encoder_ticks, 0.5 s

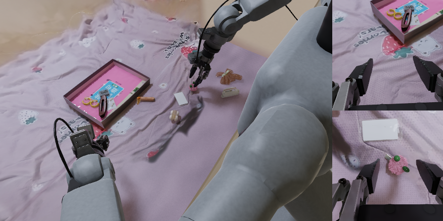R joints 35 21 -98 113 70 -38 -9, 398 -217 63, 19 28 -94, 81 -59 0, 58. L joints -45 -5 110 -114 -77 8 -1, 478 282 138, 64 -37 -67, -50 -86 0, 60. Camera 18 476 858, 37 -49 -79, -79 -61 0
2447,2286,932,3328,2843,1621,1944,58,1533,1989,3305,748,1172,2143,2035,60

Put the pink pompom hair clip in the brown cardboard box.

2403,2283,941,3341,2959,1636,2090,56,1533,1989,3305,748,1172,2144,2035,60
